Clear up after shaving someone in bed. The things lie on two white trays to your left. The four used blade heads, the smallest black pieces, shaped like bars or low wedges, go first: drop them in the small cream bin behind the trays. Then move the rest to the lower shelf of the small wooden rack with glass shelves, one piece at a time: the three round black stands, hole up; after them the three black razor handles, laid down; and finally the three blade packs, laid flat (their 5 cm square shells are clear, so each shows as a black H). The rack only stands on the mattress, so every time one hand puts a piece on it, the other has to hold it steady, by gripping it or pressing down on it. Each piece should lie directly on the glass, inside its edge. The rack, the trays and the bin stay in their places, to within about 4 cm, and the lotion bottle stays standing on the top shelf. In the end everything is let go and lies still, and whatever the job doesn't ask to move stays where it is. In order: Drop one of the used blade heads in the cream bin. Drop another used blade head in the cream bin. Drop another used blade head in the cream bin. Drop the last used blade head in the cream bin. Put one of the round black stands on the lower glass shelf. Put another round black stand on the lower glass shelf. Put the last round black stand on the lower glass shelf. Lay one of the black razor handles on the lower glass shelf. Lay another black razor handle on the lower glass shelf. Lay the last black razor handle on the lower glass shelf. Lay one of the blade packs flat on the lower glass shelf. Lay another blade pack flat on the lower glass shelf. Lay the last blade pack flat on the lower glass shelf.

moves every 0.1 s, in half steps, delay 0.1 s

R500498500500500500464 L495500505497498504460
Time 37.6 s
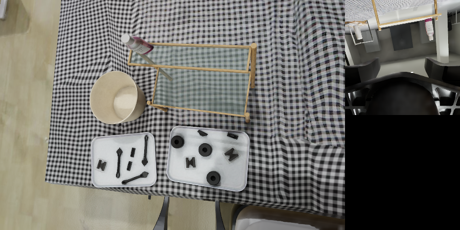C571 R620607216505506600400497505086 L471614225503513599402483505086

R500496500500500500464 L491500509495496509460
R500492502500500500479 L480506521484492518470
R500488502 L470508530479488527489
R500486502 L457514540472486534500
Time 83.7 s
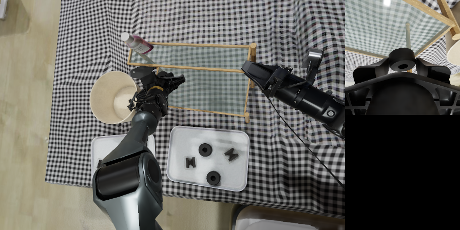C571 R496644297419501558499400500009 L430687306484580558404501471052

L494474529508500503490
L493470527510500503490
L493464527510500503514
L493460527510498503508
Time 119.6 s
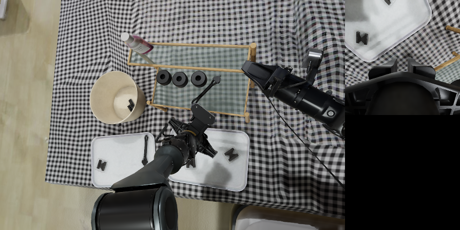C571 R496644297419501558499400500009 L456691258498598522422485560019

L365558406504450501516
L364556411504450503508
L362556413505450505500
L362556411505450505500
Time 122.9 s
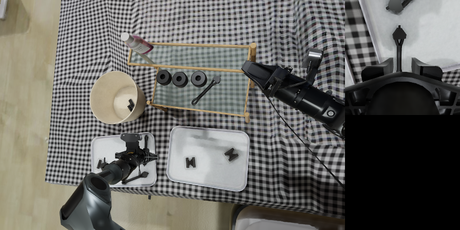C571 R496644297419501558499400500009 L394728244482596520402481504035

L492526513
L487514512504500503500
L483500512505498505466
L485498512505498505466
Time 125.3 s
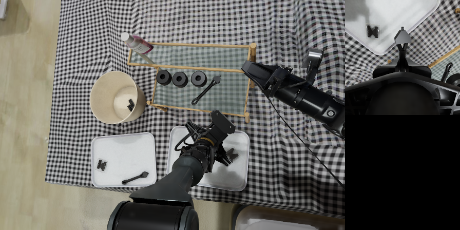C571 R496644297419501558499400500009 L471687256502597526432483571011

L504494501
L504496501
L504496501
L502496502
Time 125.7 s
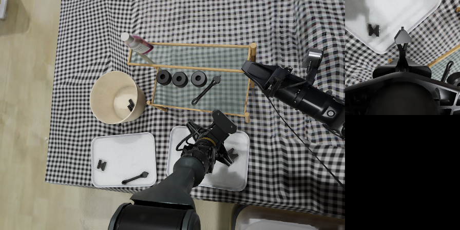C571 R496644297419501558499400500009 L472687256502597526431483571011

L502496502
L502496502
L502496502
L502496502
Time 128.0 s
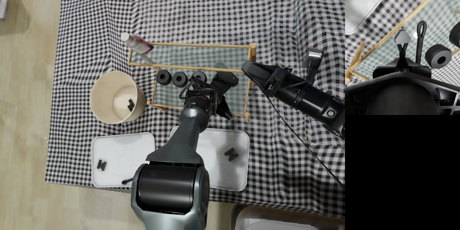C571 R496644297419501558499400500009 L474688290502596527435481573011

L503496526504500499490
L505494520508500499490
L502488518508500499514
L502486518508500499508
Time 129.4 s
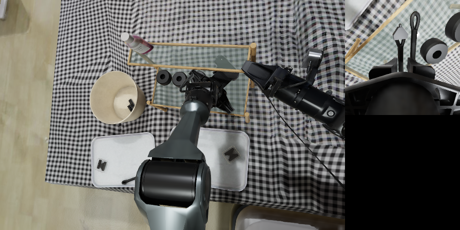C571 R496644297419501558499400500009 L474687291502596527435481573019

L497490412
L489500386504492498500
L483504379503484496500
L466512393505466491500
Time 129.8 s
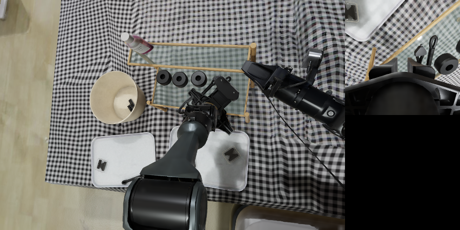C571 R496644297419501558499400500009 L473687272502597525433483572019

L454520411507450489500
L438534425506428483500
L429544432504412481500
L423548435505402479509
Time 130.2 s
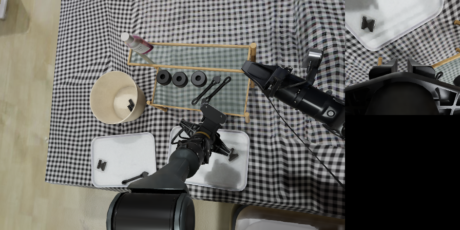C571 R496644297419501558499400500009 L465691258500596527411487545019

L423552431503402479509
L420552430505400479505
L420552430505398479500
L422550429508400481500
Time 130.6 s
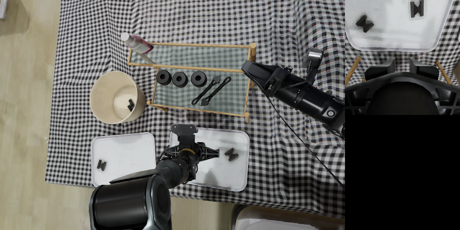C571 R496644297419501558499400500009 L454698248495596527400496497027

L426550427508400481500
L426550427510402483500
L426550425510402483500
L424548429512402484500
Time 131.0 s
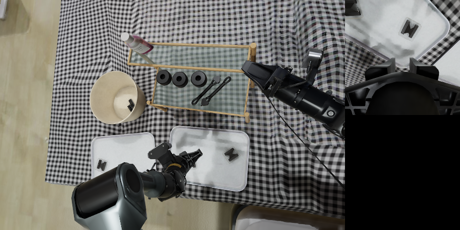C571 R496644297419501558499400500009 L442705238489596527418507443027

L425548431512402484500
L425548431512404486500
L425548431515404488500
L430544438515412490500
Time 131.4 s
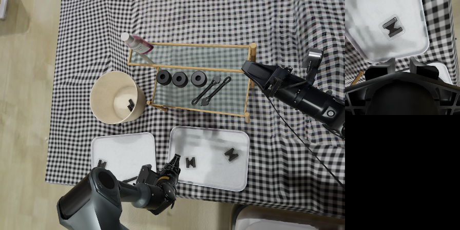C571 R496644297419501558499400500009 L429713227482595524463516409027

L436540444513420490500
L452530458509442493500
L468522470508460497500
L488514481504480498500
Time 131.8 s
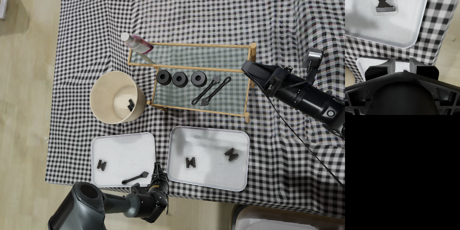C571 R496644297419501558499400500009 L419718219476595521507523403027

L498508488500492498500
L501506494
L503506494
L505506493
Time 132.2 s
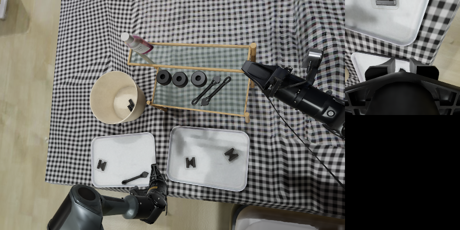C571 R496644297419501558499400500009 L418719218476595521510524403027

L505506493
L505506493
L505506493
L505506493
L505506493
L505506493
L503504494
L501502496
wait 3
L484502498500498502500
L466500500500496502500
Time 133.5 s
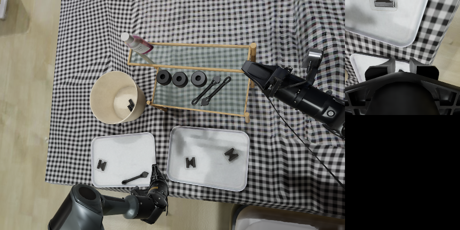C571 R496644297419501558499400500009 L419719218476595520510523403027

L423504500500488502500
L393506500500482502500
L363508497500476502500
L348508497502472502500
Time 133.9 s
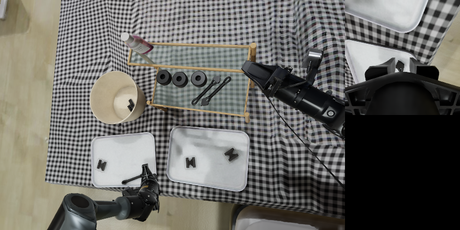C571 R496644297419501558499400500009 L404722217473595518520524405027

L365506497502474500500
L387504496502478500500
L431508497502484498500
L458510501502490500500
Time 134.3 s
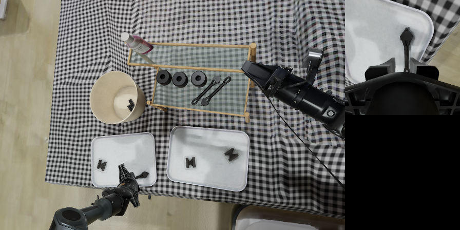C571 R496644297419501558499400500009 L385724217471594515531524408027

L474518503502494502500
L479524507
L481524507503498506500
L481522507503500506500
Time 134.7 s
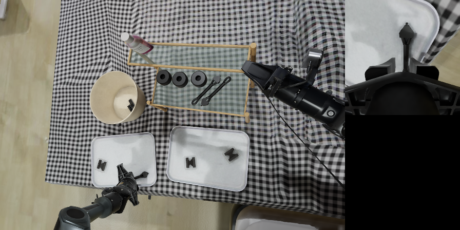C571 R496644297419501558499400500009 L383730216472595514533524409027

L479512507503500506500
L477502509503500508500
L475492509503500508473
L477492509503500508473
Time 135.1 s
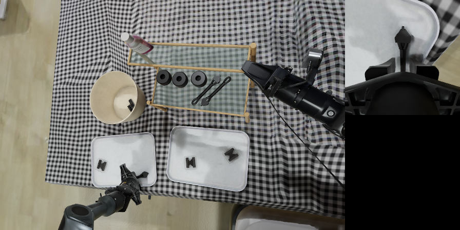C571 R496644297419501558499400500009 L383734216472595514533524409013

L483476506501500504488
L487458506501500504490
L495434511501506504490
L504414516499510504490
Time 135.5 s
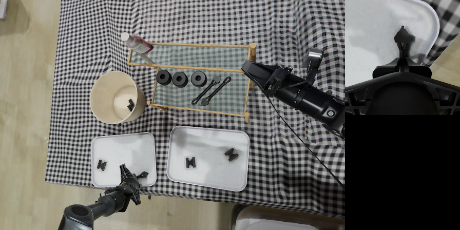C571 R496644297419501558499400500009 L383733216472595514533523408011

L528420531495532509490
L552430542491550511490
L585438552488574514490
L604438559486590516490
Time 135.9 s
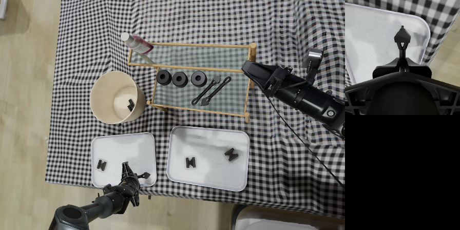C571 R496644297419501558499400500009 L391723219474595515515520403011

L617436564486600520490
L622436567486606520490
L622436567489606522490
L623438565490608519490
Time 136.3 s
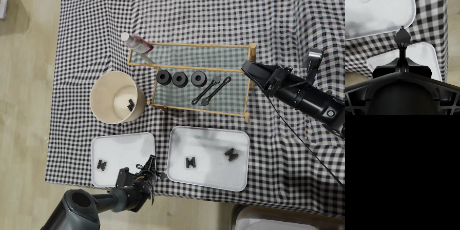C571 R496644297419501558499400500009 L412714227478595521459510409011

L627440560490606519490
L632442556490608517490
L634442557492608517490
L632442556494606517490
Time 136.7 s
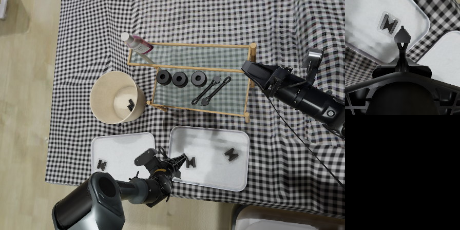C571 R496644297419501558499400500009 L436704237486595527410499457011

L634442553494606517490
L635444549494604517490
L636442551498604518490
L634442553501604520490
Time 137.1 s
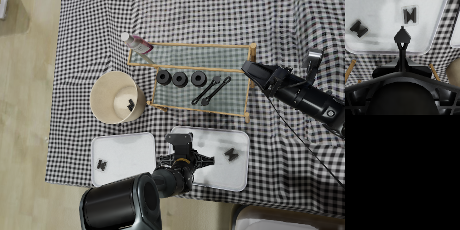C571 R496644297419501558499400500009 L454696245495595531401491510011

L621444551500596518490
L611448550502586518490
L581460538504562512490
L558470527503544508490
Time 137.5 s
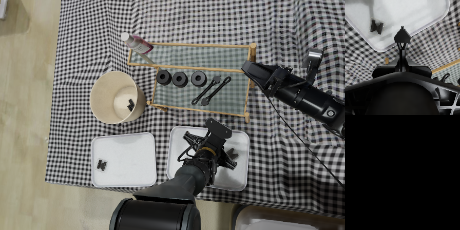C571 R496644297419501558499400500009 L473688253503595531421483559011

L530482514501522504490
L513488506500508502490
L505490505
L503490508
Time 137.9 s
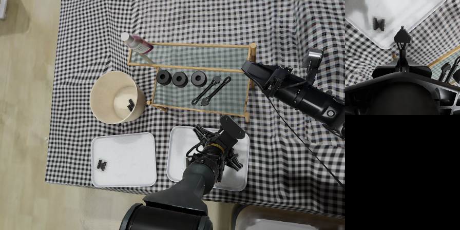C571 R496644297419501558499400500009 L478687254504595529430482570011

L505490509
L505490509
L505490509
L505490509
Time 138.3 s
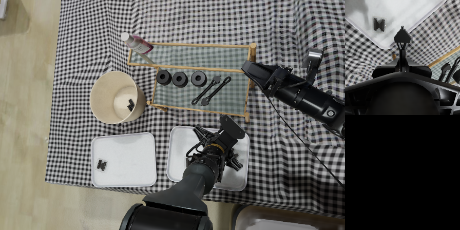C571 R496644297419501558499400500009 L478687254504596529430482569011

L505490509
L503492508
L501494506
L501496504
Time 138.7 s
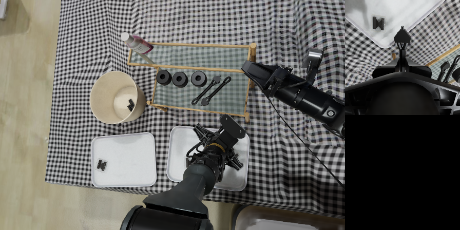C571 R496644297419501558499400500009 L478686255504595530430481569011

L501496504
L501496504
L501496504
L501498504
L501498504
L501498504
L501498504
L501498504
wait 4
L502502512
L505504524
L509506557500504500490
L515510583500506502490
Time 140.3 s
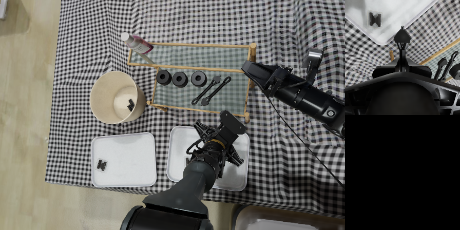C571 R496644297419501558499400500009 L479685259505595532430481568011

L516510607
L517508619500504502490
L517502617502502500490
L518496611
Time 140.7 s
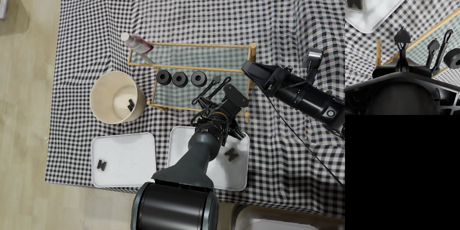C571 R496644297419501558499400500009 L481687277505594533431479570011

L515494587
L513490571
L508494543
L505496526
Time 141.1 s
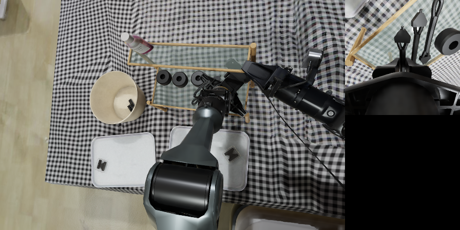C571 R496644297419501558499400500009 L483688292505594533431479570011

L504496516504502499490
L504492516508502499490
L504488516508502499514
L504486516508502499508
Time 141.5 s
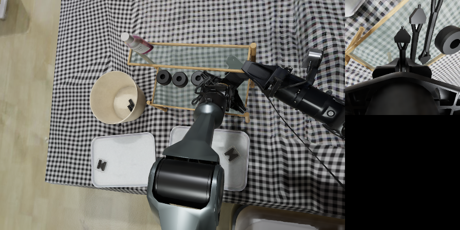C571 R496644297419501558499400500009 L483689293505595532432480570012

L503474510
L502466504504500499500
L501462492
L499462480506500499500
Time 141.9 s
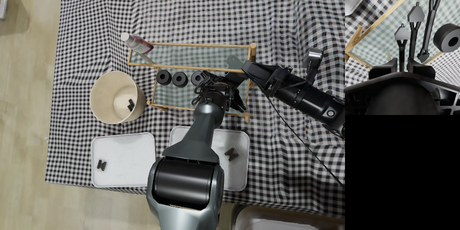C571 R496644297419501558499400500009 L483687293505594533432479570019

L494478438504500499500
L492490406502502500500
L479500384502494498500
L468506377502488498500
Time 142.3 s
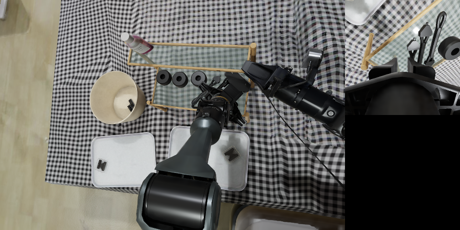C571 R496644297419501558499400500009 L482686281505595531432480570019

L438522393499470494500
L410536413495454493500
L378548443495432489500
L358554460496420488500
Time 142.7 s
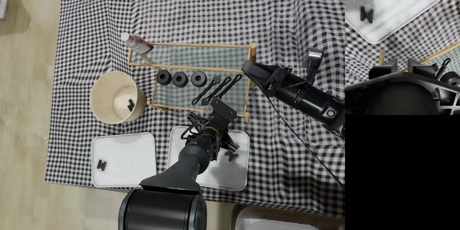C571 R496644297419501558499400500009 L472689264502596529419484557019

L360558463495418489540
L370558460495422489540
L407544468495442491538
L436532476495460493519
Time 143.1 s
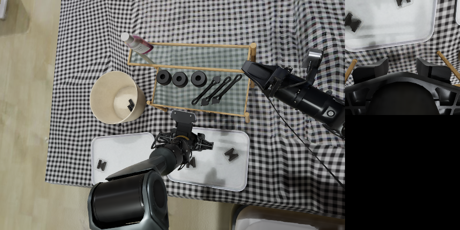C571 R496644297419501558499400500009 L450698257495597525402491517059

L470518488498480496507
L487510492498494498500
L497506492
L499506494
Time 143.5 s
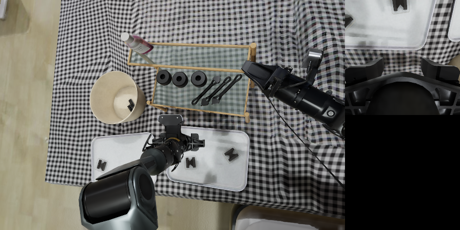C571 R496644297419501558499400500009 L444700256494597524400493504072

L501506492
L501506492
L499506490
L499506490
L499506492
L501506492
L501506492
L499506490
L499506490
L499506490
L501506490
L499520480498496498500
L498532468498494498500
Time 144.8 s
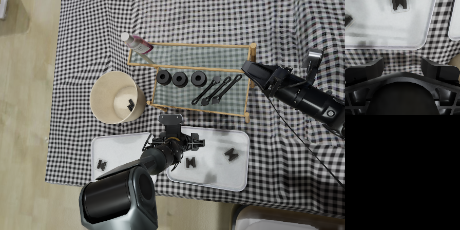C571 R496644297419501558499400500009 L444700256494597524400493504072

L500562434496490499500
L500586403492488497500
L499604383492486497500
L498610377492486497500
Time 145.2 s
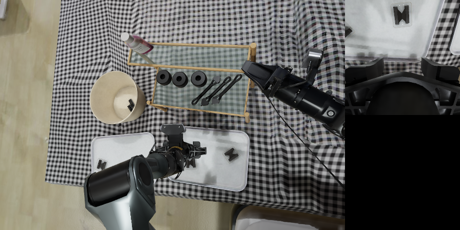C571 R496644297419501558499400500009 L444713245494598521400494498072

L498598405494490499500
L500584434496494501500
L501570464
L502564482
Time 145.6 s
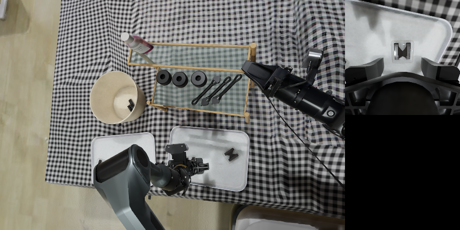C571 R496644297419501558499400500009 L443726233493598519400495492072

L500550488
L502536488
L504522485498502498464
L504512485498502498464
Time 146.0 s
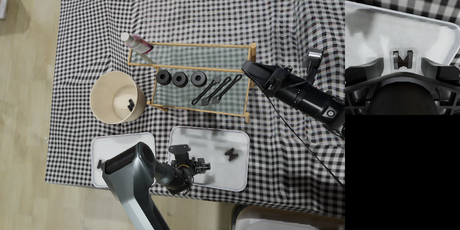C571 R496644297419501558499400500009 L443733233493598520400494492065

L506494483496502499478
L508478481494502499488
L506450485496504499488
L507430489494506499488
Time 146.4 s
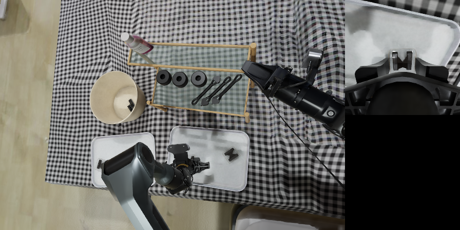C571 R496644297419501558499400500009 L442730235492597521401493492048

L494420513496510501490
L481416537501514504490
L462402563503518508490
L452390579503522510490
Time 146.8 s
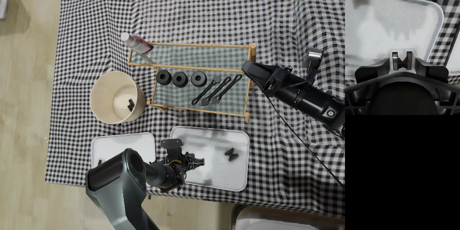C571 R496644297419501558499400500009 L439717241491597523400492496048

L443380590504526512490
L440376596504526512490
L445384588504522512490
L450392579504520512490
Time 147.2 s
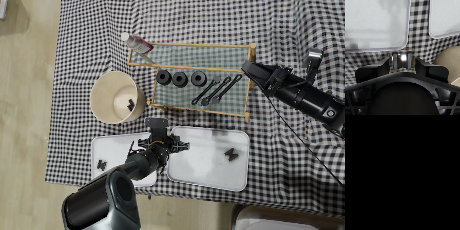C571 R496644297419501558499400500009 L430698258488595529402485509048

L463422555501516508490
L473444538501512506490
L488474514499508504490
L498492500
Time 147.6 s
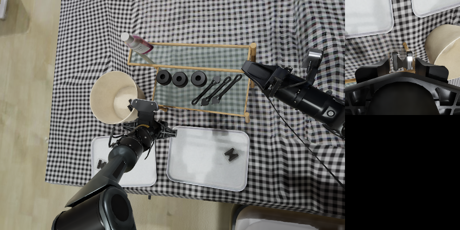C571 R496644297419501558499400500009 L424686268487594531403481517048

L500496498
L498496498
L498496498
L498496498
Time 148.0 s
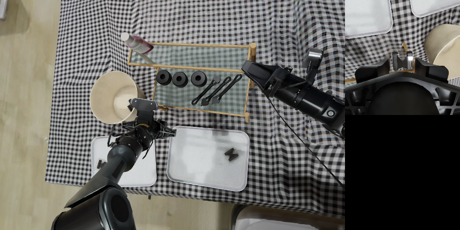C571 R496644297419501558499400500009 L424686268487594530403481518048

L498496498
L498496498
L498496498
L498496500
